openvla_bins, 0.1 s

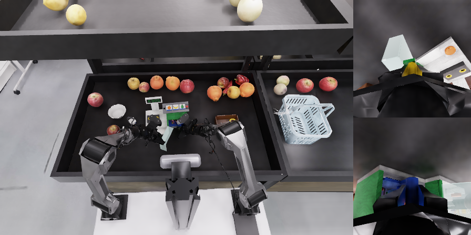R 20 58 1196, -56 -5 83, -66 64 -41, 21. L -99 101 1083, 33 19 93, -77 -51 37, 17. Camera 1084, -2 -54 -84

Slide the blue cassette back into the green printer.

128 128 128 128 128 128 0 128 128 128 128 128 128 41
